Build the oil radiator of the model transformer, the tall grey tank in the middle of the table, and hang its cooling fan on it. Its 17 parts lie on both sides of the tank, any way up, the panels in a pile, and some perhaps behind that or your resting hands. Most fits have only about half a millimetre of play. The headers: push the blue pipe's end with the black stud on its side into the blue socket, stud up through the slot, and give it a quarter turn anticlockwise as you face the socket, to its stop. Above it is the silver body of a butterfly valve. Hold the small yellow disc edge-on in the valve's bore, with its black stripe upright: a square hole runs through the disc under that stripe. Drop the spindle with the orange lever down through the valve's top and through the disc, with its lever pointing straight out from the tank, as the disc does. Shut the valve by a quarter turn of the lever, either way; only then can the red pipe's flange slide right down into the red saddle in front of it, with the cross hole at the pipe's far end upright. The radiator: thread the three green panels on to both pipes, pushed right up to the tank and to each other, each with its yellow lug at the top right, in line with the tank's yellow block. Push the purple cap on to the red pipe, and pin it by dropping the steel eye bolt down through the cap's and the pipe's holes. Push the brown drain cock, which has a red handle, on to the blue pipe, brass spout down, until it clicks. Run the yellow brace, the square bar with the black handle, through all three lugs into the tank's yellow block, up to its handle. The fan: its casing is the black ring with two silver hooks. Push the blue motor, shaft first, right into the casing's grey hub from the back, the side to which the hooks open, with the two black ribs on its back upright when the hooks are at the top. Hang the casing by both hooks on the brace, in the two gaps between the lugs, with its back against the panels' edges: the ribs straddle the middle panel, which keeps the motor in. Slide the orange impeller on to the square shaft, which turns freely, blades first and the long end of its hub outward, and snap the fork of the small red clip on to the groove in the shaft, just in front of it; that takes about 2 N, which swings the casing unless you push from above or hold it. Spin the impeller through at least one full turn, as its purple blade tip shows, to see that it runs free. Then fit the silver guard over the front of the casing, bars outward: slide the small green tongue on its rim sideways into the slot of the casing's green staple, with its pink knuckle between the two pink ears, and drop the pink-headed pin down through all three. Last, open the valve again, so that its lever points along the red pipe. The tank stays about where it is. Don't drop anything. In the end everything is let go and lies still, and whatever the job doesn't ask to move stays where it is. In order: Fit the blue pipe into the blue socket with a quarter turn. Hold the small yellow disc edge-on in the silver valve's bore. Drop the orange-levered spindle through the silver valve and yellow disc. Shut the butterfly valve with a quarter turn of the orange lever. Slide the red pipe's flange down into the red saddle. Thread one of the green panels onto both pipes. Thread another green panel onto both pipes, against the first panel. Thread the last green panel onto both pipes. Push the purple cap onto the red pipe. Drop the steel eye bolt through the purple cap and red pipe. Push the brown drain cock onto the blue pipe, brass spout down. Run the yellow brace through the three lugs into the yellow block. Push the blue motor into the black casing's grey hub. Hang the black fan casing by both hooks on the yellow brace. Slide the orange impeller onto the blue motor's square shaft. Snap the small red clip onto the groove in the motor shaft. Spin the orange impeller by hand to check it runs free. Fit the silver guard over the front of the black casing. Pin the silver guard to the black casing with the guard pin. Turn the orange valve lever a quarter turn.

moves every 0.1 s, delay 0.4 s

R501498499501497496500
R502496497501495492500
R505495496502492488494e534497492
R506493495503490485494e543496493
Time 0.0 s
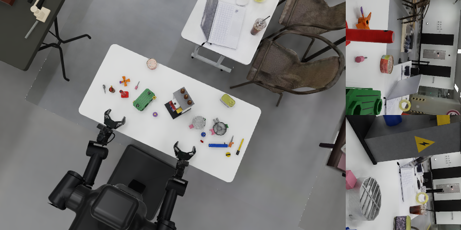C585 R522830240527518595595510471107e481786114 L408828291546510588589493455107e369786168

R506494495502488483491
R504494496502489484495
R506493495502489484493
R506493495503489484495e529495502
R508493495503490484493e529494504
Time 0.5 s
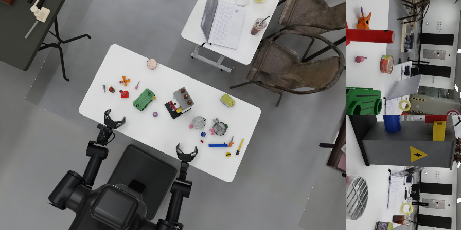C585 R524827238518510598598492483101e492785112 L408828291546510588589493455107e369786168

R506494495502490484500
R506493495503490484494
R507494496503489484500
R509495497503490484493
R509494497504491483495
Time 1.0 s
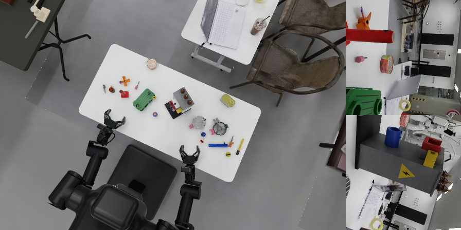C585 R526823235500502600593464501091e505782113 L408828291546510588589493455107e369786168

R509494497504491483493
R510495497504491484500
R511495498505492484494
R511495499505492484500
R511495499506492484494
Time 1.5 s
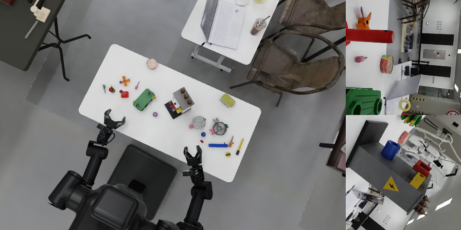C585 R528820233481499598577438514082e516780118 L408828291546510588589493455107e369786168

R511495499506492483495
R512495500506492484493
R512495501507492484495
R511496501507492484494
R509496501506492484500
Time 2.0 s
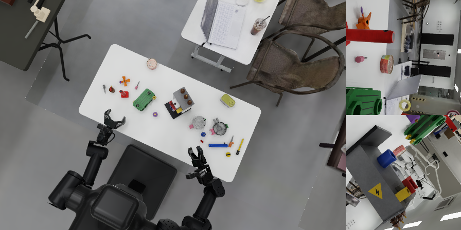C585 R531819231464498593552417518073e526776127 L408828291546510588589493455107e369786168

R508498501506492483494
R508498501508492483500
R508499501508492484494
R507500500507492484500
R507500500507492484495
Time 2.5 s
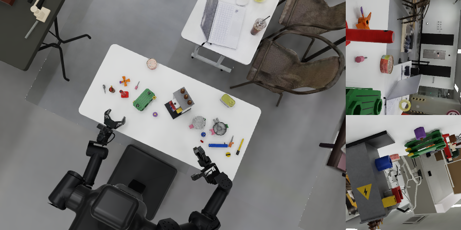C585 R535819230452500588526405514065e534771134 L408828291546510588589493455107e369786168

R507500500507492484500
R507500500507492485495
R506500500507492486500
R504500501504495490500
R504500500504495490500
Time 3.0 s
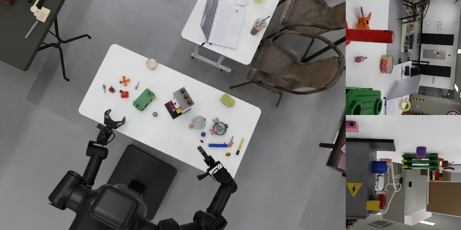C585 R540819229440506580492400501056e540766137 L408828291546510588589493455107e369786168

R506502499505493488500
R505500500504494491500
R502499501502498496500
hold
hold
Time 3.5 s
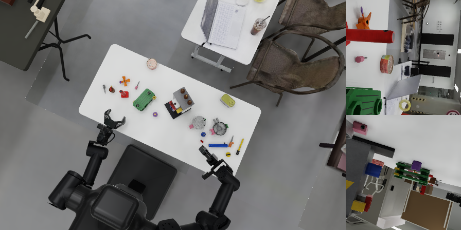C585 R543820229433512573470405489053e543763138 L408828291546510588589493455107e369786168

hold
hold
R504501499503496493500
R507502499506492487500
R507501500507491485495
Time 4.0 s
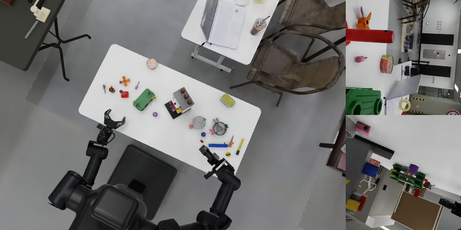C585 R543820229431514571466407485053e543762139 L408828291546510588589493455107e369786168

R507502501507491485495
R507502500507490485495
R508501500507490485500
R509502500506491485500
R508502500506491485500
R507502500507490485500
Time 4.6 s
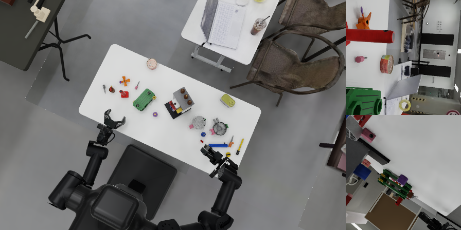C585 R546821229427523564450418472049e545760140 L408828291546510588589493455107e369786168

R507502500507490485500
R508503500506490485500
R508502499505489485500
R508502500505489485500e506491504
R509502500505490485500
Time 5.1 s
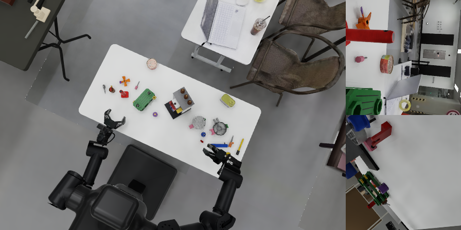C585 R551823229425538554435442451046e547758141 L408828291546510588589493455107e369786168

R510504499504489485500
R509503500504489485500
R509503501504489485500
R509503500504489485500
R510502500503490485500
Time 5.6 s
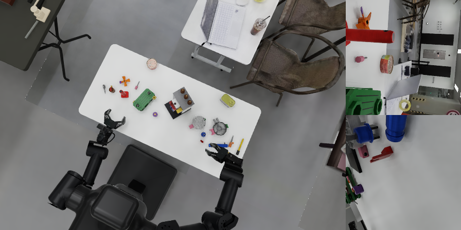C585 R556825228429554544433467433046e549755142 L408828291546510588589493455107e369786168

R510502500502490484500
R510502501502489484500
R509502501502488485500e507487504
R510502501501489485500e508485504
R511503499500489484500
